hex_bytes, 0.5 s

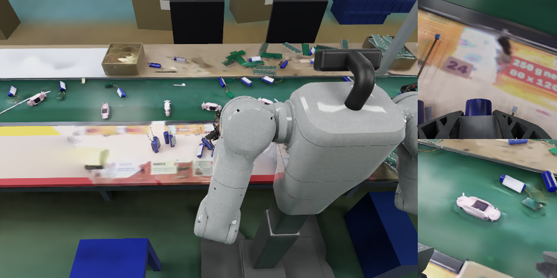R 699 738 783, -29 57 77, 93 -2 37, 79. L 38 854 711, -22 82 53, 92 0 39, 20. Camera 886, 0 78 63, 100 0 0

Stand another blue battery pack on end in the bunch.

8008008008008008000008D77CE6BB5CC5F0B7FFFF
